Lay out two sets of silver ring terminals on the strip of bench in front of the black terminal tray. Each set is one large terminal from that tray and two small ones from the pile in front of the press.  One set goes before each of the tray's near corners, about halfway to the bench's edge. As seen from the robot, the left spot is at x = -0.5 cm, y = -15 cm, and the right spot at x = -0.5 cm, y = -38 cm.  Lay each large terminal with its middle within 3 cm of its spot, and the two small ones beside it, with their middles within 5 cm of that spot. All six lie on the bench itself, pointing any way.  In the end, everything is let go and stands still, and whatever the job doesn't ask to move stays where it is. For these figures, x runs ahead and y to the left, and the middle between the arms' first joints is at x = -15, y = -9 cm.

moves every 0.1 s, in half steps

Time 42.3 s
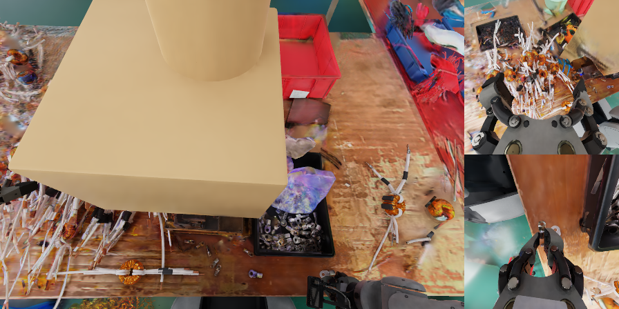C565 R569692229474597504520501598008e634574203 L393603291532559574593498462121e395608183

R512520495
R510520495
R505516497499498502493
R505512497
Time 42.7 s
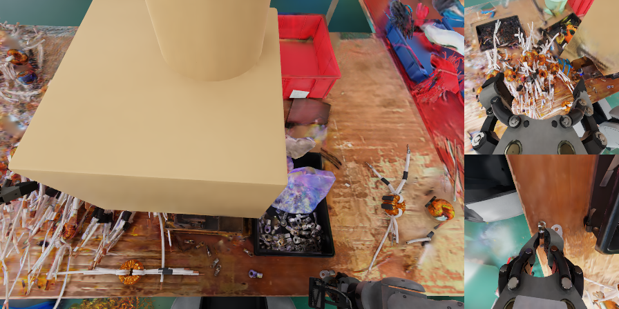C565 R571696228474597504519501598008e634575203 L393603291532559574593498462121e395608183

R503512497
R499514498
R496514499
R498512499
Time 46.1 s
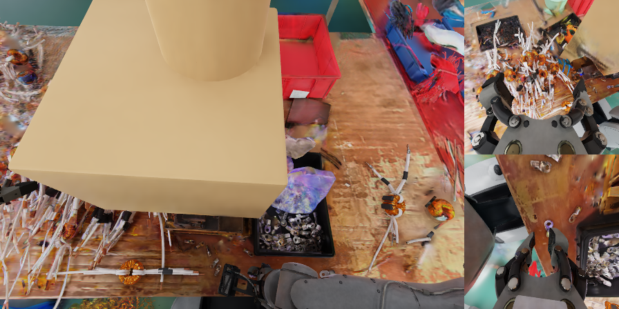C565 R514689234474597501527506596026e606614223 L393603291532559574593498462121e395608183

R424494511e436542513
R422496509
R429498508499502502500
R441496510
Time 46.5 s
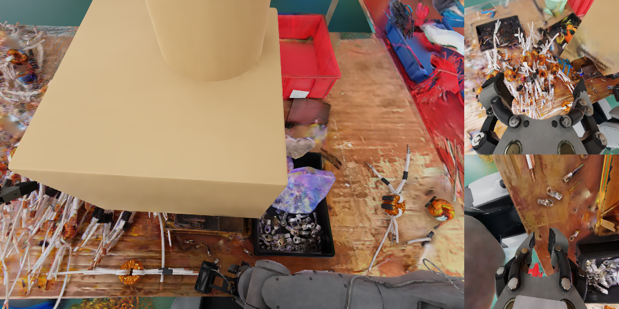C565 R500688235474596501528507596026e593621226 L393603291532559574593498462121e395608183

R454496509499502502500
R460498509
R467498507e470500525
R473498507500502500500e476496526
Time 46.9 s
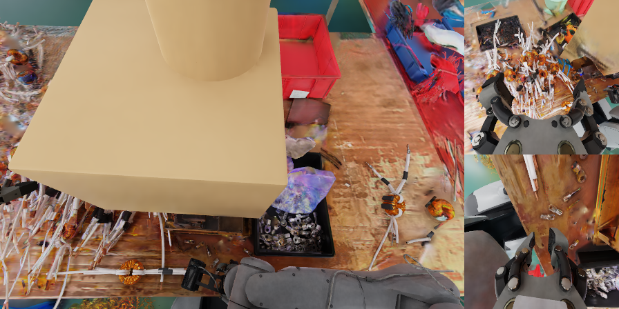C565 R493688236473596500529508595026e587623229 L393603291532559574593498462121e395608183

R485500508
R488500505
R487500502
R487500502
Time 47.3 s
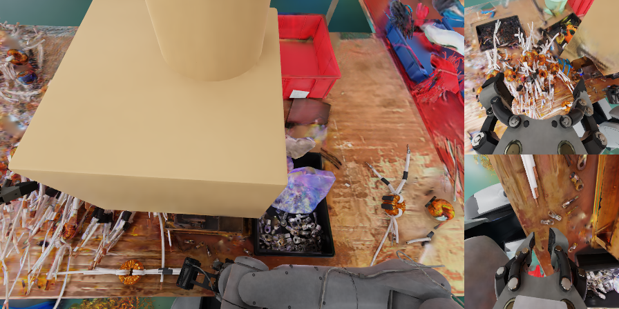C565 R489688237473596501530507595026e584622231 L393603291532559574593498462121e395608183

R487500502e489492524
R487500502498502499500e488490528
R488500507
R494500507
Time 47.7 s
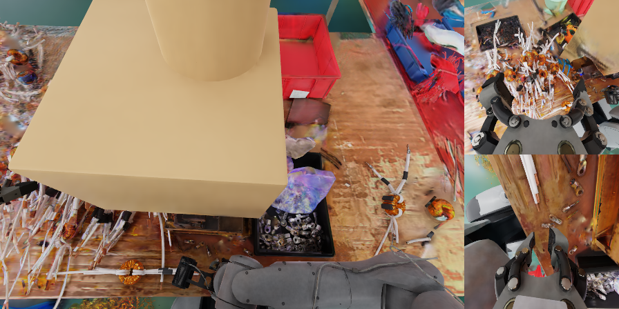C565 R487688237473596500530508595026e581622234 L393603291532559574593498462121e395608183

hold
hold
hold
R501520504
R502540509
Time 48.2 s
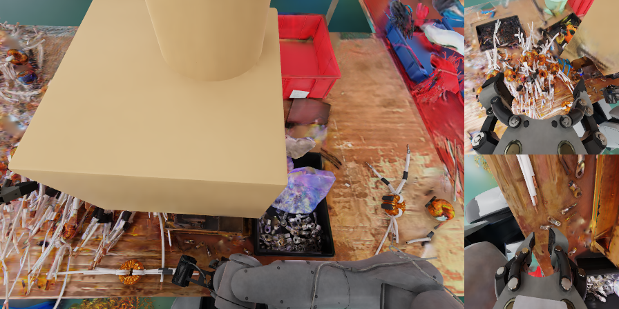C565 R487690239473596501531508595026e581622234 L393603291532559574593498462121e395608183

R505548504
R502544499
R501532496
R501524496
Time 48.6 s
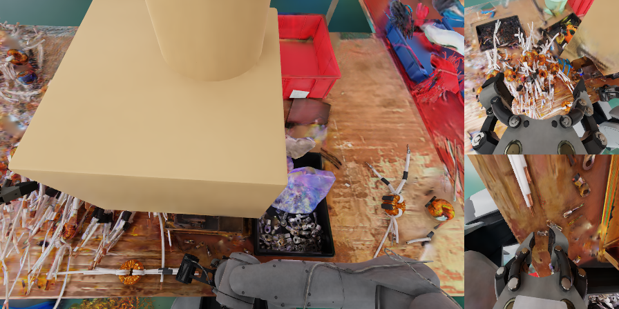C565 R487697239473596501531508595026e580623233 L393603291532559574593498462121e395608183

R499512496500500500474
R501506498500500500474
R499502498500500500486
R501500498500500500489
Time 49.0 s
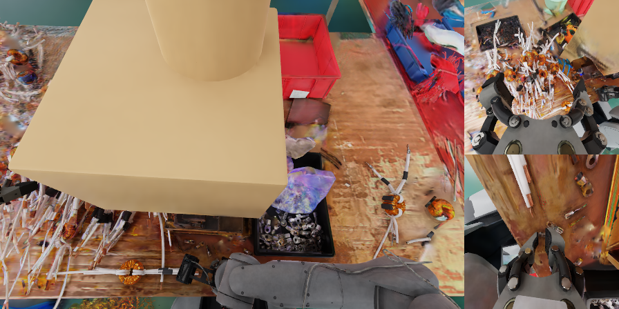C565 R487698239473596501531508595012e580623233 L393603291532559574593498462121e395608183

R501500498500498500489
R500502500500500500489
R502480501
R502460501
R498446506
R500442508
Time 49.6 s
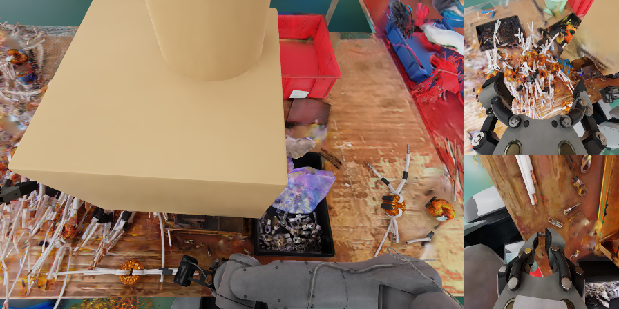C565 R487691238473596500530508595012e581622234 L393603291532559574593498462121e395608183

R500464506
R499486504e502490513
Re501492511
R501500504
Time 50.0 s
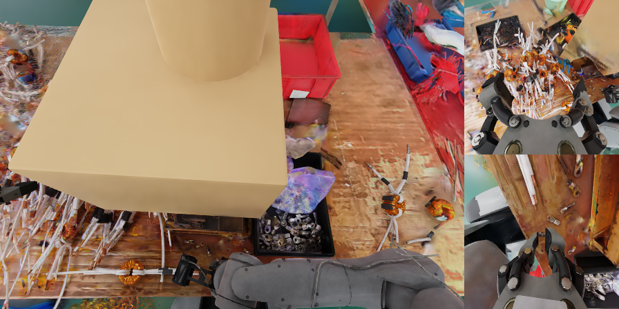C565 R487688239473596501531508595012e582620236 L393603291532559574593498462121e395608183

hold
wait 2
R525500493502496501490
R548502485
R567504478503494497490
